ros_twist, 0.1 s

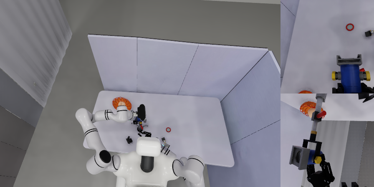R 223 43 275, 56 83 -1, -82 54 -19, 14. L 340 71 248, 28 -23 -93, -96 -10 -26, 40. Camera -119 42 1399, 50 1 -86, 6 -100 2

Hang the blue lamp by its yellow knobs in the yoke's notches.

right_twist: {linear: {x: 0.000, y: 0.000, z: 0.000}, angular: {x: 0.00, y: 0.00, z: 0.00}}
right_gripper: {position: 0.014}
left_twist: {linear: {x: 0.000, y: 0.000, z: 0.000}, angular: {x: 0.00, y: 0.00, z: 0.00}}
left_gripper: {position: 0.027}
